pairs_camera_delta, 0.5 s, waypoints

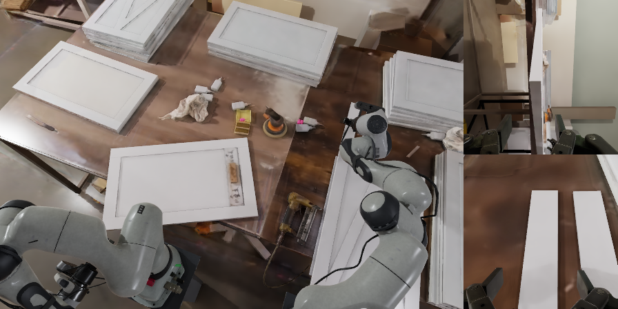R 596 -145 1384, 20 -10 98, 94 31 -16, 88. L -506 354 1166, 45 -79 42, 0 -47 -88, 56. Camera 1203, 0 -47 -88

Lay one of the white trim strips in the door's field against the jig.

R: position x=-1 y=+12 z=+35 rotation rx=-0.7 ry=+0.3 rz=+0.3 grip=-1 | L: position x=+0 y=+0 z=+0 grip=-1
